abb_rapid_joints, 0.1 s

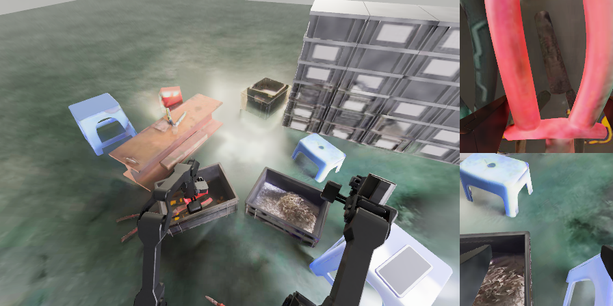R joints -33 69 79 -47 0 -1, 292 -418 325, 66 -43 -61, -54 -84 1, 86. L joints -8 128 100 -63 0 57, 422 174 32, 0 1 -100, -91 -42 0, 68. Camera -57 -21 887, 69 2 -72, 3 -100 0
T_ROB_R: MoveAbsJ [-32.9,69.2,78.8,-47.3,0.0,-0.8], vmax, fine, tool0;
T_ROB_R: g_MoveTo 86.0;
T_ROB_L: MoveAbsJ [-7.8,128.2,100.2,-62.5,-0.2,57.3], vmax, fine, tool0;
T_ROB_L: g_MoveTo 68.4;

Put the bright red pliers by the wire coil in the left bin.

T_ROB_L: MoveAbsJ [-7.8,128.4,101.0,-63.1,-0.1,57.5], vmax, fine, tool0;
T_ROB_L: g_MoveTo 28.0;
